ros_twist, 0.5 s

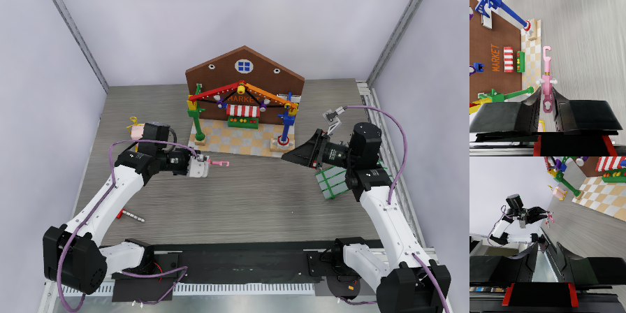R 240 -132 269, 43 89 -17, 42 -36 -83, 40. L 278 127 177, 26 -76 -59, -86 10 -50, 20. Camera -162 7 966, 50 1 -87, -1 -100 -2

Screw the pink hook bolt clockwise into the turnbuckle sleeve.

right_twist: {linear: {x: -0.019, y: -0.001, z: 0.000}, angular: {x: 0.17, y: 0.40, z: 0.04}}
right_gripper: {position: 0.040}
left_twist: {linear: {x: -0.040, y: -0.082, z: 0.060}, angular: {x: -0.06, y: -0.39, z: -0.16}}
left_gripper: {position: 0.000}
